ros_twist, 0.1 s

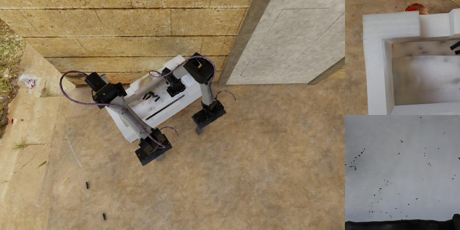R 252 -126 408, -3 -1 -100, 4 -100 1, 66. L 276 251 759, 47 -1 -88, -2 -100 1, 90. Camera -211 201 1585, 27 -17 -95, -54 -84 0

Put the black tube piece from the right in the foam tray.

right_twist: {linear: {x: 0.003, y: -0.001, z: 0.000}, angular: {x: -0.01, y: -0.03, z: 0.02}}
right_gripper: {position: 0.061}
left_twist: {linear: {x: 0.000, y: 0.000, z: 0.000}, angular: {x: 0.00, y: 0.00, z: 0.00}}
left_gripper: {position: 0.090}
